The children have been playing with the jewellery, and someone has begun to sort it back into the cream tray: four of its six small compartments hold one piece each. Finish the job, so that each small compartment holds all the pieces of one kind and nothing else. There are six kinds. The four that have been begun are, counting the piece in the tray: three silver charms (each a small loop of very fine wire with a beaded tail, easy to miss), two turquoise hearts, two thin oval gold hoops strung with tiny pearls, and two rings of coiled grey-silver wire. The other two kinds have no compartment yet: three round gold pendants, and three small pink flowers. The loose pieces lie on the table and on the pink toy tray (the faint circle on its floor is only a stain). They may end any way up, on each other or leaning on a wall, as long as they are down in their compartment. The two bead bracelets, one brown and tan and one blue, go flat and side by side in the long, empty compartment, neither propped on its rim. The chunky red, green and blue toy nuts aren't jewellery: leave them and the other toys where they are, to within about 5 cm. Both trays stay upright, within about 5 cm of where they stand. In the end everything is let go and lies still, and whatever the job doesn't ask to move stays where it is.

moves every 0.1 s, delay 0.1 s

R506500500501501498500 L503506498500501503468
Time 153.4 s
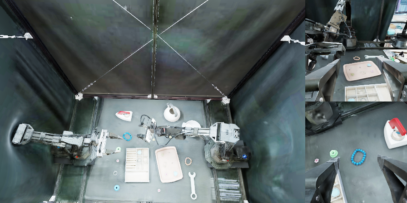C564 R472770331416550518530516594062 L456743299600499493493489401062

R513500500502502496500 L505511497501501507468
R530498497504503490500 L510526492502503517481
R544494496505504486500 L515537487503504524500
R559496491505504482500 L514550482504506533500
R569499488503503479500 L511559478505508539500
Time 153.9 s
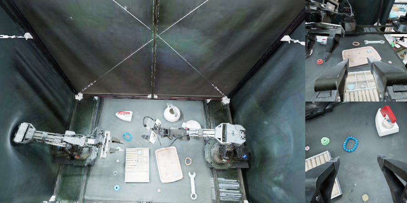C564 R484772330425561524535505594062 L458754297597522491493490401030

R574504484502501477500 L501562479506508542500
R575506482500500477500 L494561480507508542500
R574508479499498478500 L485556482508508542500
R574509477498497478500 L479551484509508542500
R573510475497495478500 L473544487510508541500
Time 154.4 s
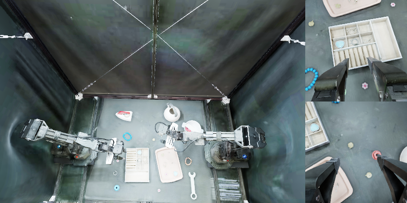C564 R515774323450583526534491594062 L455782290562578488487495401030

R573511474496493478500 L468538490510508541500
R573511473494492478500 L469527493510506536500
R572511472493491479500 L471519495509506532500
R572510471492490479500 L480509496507504522500
R572510470491489479500 L488503497504503514500
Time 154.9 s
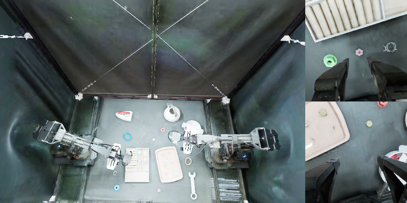C564 R547778311476596516518488598062 L441798288507600498479499402030

R565509473491489481500 L496498497502502505500
R558507476492489483500 L500497497
R542506483494492487500 L503496497
R529505487495494491500 L503496497
R515504493497498495500 L503496497
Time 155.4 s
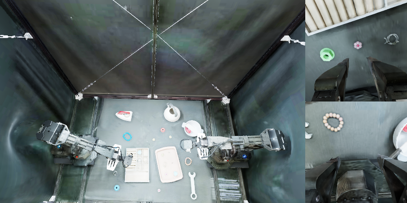C564 R571780301497600503502497600062 L438799288498600501478500402030

R507504497499499496500 L503496497
R503503498 L503496497
R502503499 L502497498
R501503499 L501498499
R501503499
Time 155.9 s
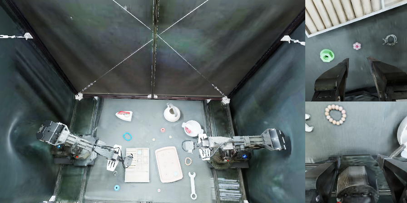C564 R573781300499600502500498600062 L439798287499600501477500403030

R501502500
R501501500
hold
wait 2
L500507500
L500514500
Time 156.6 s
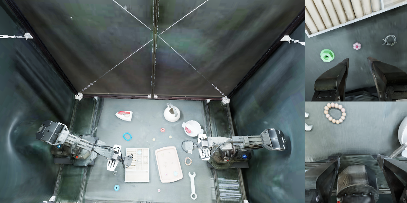C564 R573781300501600502500498600062 L439798287500600500477500403030

L499525500
L496533500
L495531501
L495526502
L495519502
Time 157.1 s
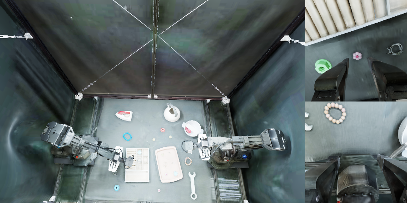C564 R573781300501600502500498600062 L441807286501600500477500403030

L495514502
L494509502
L495506502
L495505502
L494504502
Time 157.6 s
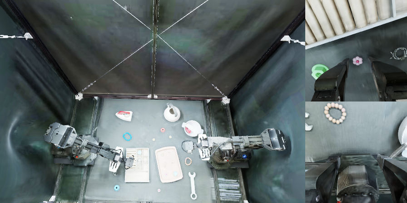C564 R573781300501600502500498600062 L441810286501600500477500403030

L495504502
L494504502
L496503502
L498502501
L498501501
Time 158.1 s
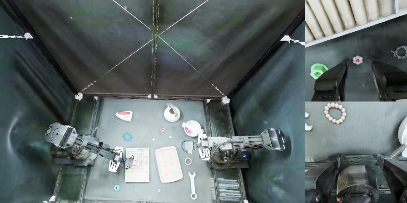C564 R573781300501600502500498600062 L440811287500600500477500403030

hold
hold
L499501500500500501469
L499501500500500501469
L500500500500500500483
L500500500500500500483
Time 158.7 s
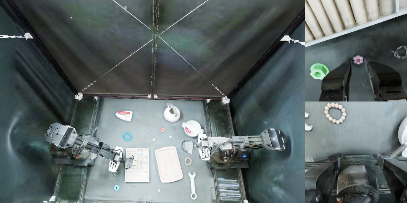C564 R573781300501600502500498600062 L439811287500600501477500403018

L500500500500500500483
L499493500
L499486500
L503472499
L509461498
L526467494
L539477490
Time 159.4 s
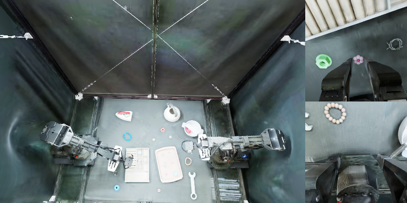C564 R573781300501600502500498600062 L440803287498600501477501403018

L557488486
L567494484
L573496484
L575496485
L572496486
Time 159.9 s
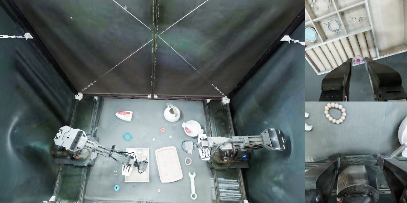C564 R573781300501600502500498600062 L464801280498600501477501403018

L569495487
L553494490
L538492494
L522492498
L513491500
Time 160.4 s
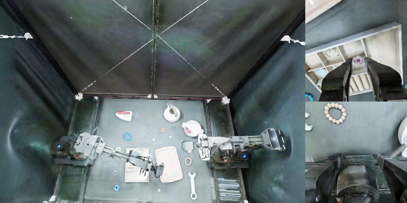C564 R573781300501600502500498600062 L485802275497600502477501403018

L509491501
L508491502
L507491502
L507491502
L505492501
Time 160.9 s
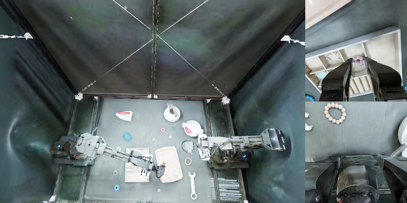C564 R573781300501600502500498600062 L487802275498600501477501403018

L503493500
L502494500
L502495499
L501497500
hold
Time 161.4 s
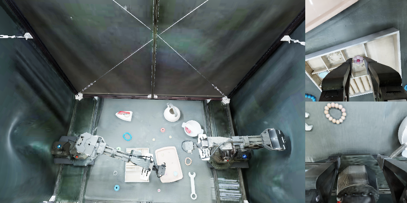C564 R573781300501600502500498600062 L488800275499600501477500403018

hold
hold
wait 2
L500507500
L500513500
L500516500
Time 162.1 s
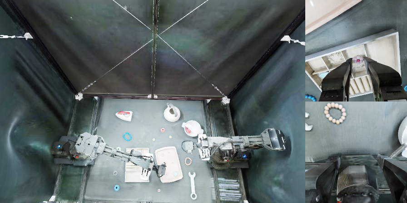C564 R573781300501600502500498600062 L488800275500600500477500403018

L497519500
L496516500
L496512501
L496510501
L496509501
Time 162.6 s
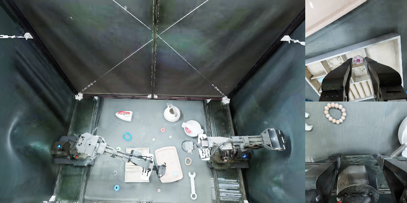C564 R573781300501600502500498600062 L489802274502600500477500403018

L495509501
L495509501
L497507500
L498504500
L499502500
hold
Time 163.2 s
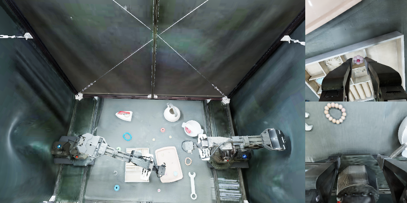C564 R573781300501600502500498600062 L488804275500600501477500403018

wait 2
L499500499500500501515
L500499499500500500515
L501494499500500500512
L501489500
L504485508
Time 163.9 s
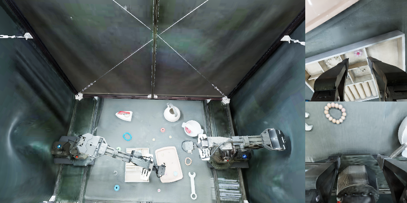C564 R573781300501600502500498600062 L487805275498600501477500403031

L508482516499498498500
L514484536499496497500
L519487553499494497500
L523489565499492497500
L523491569500492498500
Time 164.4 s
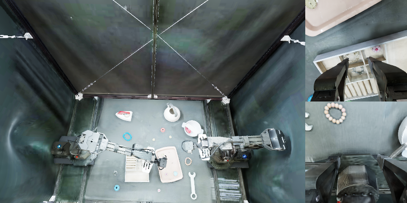C564 R573781300501600502500498600062 L491802288498600501481500402031

L522495570500492499500
L521497569500493499500
L519500561500494499500
L517503553500494499500
L512505534500496499500
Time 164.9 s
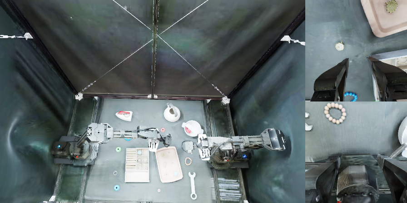C564 R573781300501600502500498600062 L499802317498600500492500400031

L508505518
L506502506
L505499502
L505496501
L505496501
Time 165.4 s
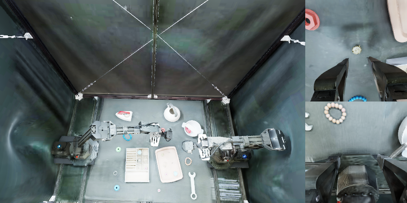C564 R573781300501600502500498600062 L500804323497600500495500400031

L504496501
L504496501
L503497500
L502498500
L501498500
hold
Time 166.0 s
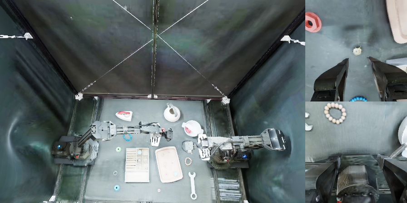C564 R573781300501600502500498600062 L501804323498600500495500400031

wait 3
L499507500
L498515499
L497521499
L495524498
L494521499
L494516499
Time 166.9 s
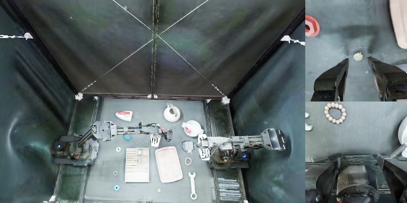C564 R573781300501600502500498600062 L502808323501600500494500400031

L495511499
L495508499
L495507499
L495506500
L495507499
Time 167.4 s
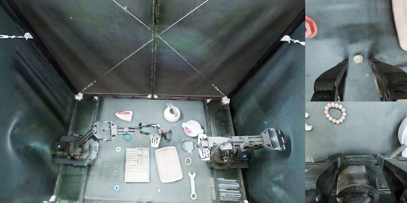C564 R573781300501600502500498600062 L502810323500600500494500400031

L497505500
L498503501
hold
hold
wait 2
L499501500500500500468
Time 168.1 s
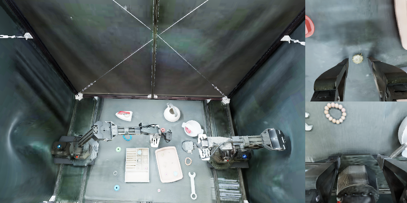C564 R573781300501600502500498600062 L501811323499600500494500400031

L499501499500500500468
L499500499500500500482
L500500499500500500483
L500500499500500500483
L499494500
L499486500
L497474495
L498463491
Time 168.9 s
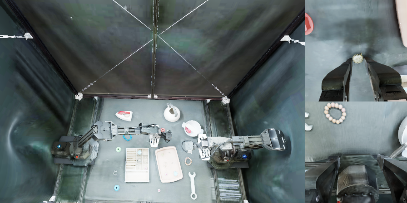C564 R573781300501600502500498600062 L500811323497600500494500400018

L492467473
L484478456
L478488443
L475491438500502497490
L481493452
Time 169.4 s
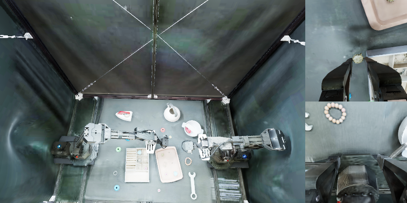C564 R573781300501600502500498600062 L492804309497600501495500400018

L487494467
L494495485
L499494494
L502494497
L502494497
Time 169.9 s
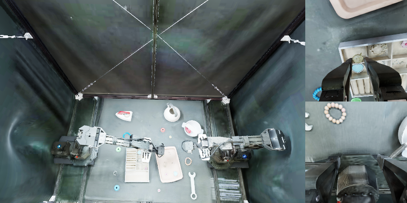C564 R573781300501600502500498600062 L487803299498600501494501400018

L502494497
L503494497
L502496497
L502497498
L502498498
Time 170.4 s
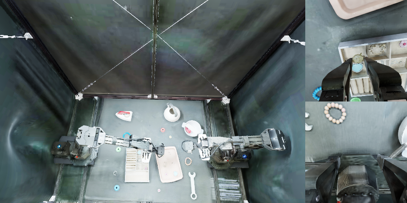C564 R573781300501600502500498600062 L487802299499600501494501400018

L502498500
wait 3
L501502500
L502506499
L502507499
L500509499
L500508500
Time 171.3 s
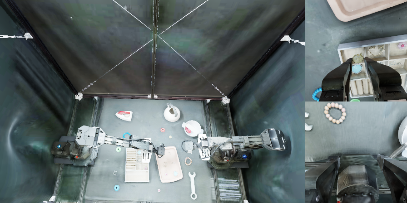C564 R573781300501600502500498600062 L488802298500600500494501400018

L498508501
L498508501
L498508501
L498508501
L498507501
L498505501
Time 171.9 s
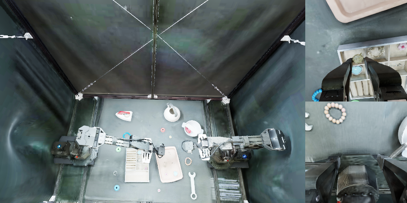C564 R573781300501600502500498600062 L488803298500600500494501400018

L499504501
L499503501
hold
hold
hold
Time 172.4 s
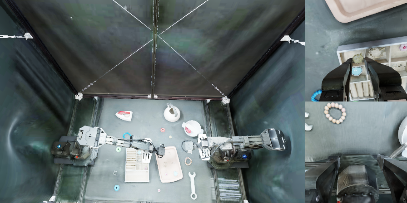C564 R573781300501600502500498600062 L488804298500600501494501400018

L499500500500499501514
L499499500500500501511
L499495500500500500508
L501489500
L494486506500493499500
L488484513500486499500
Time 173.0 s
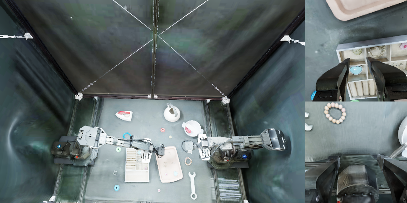C564 R573781300501600502500498600062 L487804298498600501495501400028

L472487527500473499500
L460492539500462499500
L451495549500454499500
L448496551500452499500
L452500544500458499500
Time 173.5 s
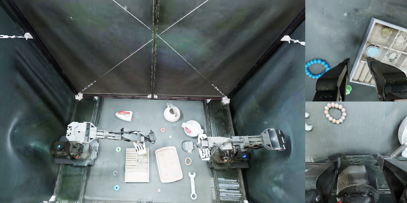C564 R573781300501600502500498600062 L473801311498600500544501410028

L457503538500463500500
L472506524500476500500
L483508514500487500500
L492505506500495500500
L496502503
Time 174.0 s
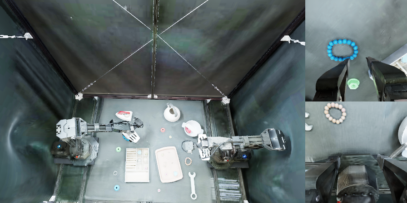C564 R573781300501600502500498600062 L460802323499600500577501436028

L498500502
L498500502
L498500502
L498500502
L498500502
L498500501
hold
